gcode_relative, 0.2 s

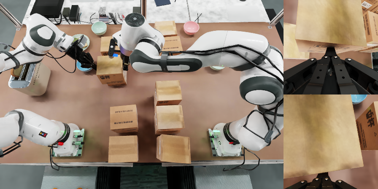R 353 122 311, 7 22 -97, 100 -6 6, 0. L 346 291 308, -27 -62 -74, -92 -5 38, 1. Camera -96 15 1025, 36 1 -93, 0 -100 -1

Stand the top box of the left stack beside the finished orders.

T1 G91 G1 X-9.1 Y-3.7 Z0.3 A0.0 B-0.2 C0.0 S0.0
T2 G91 G1 X-8.1 Y-3.7 Z0.5 A0.4 B0.0 C-0.3 S0.0
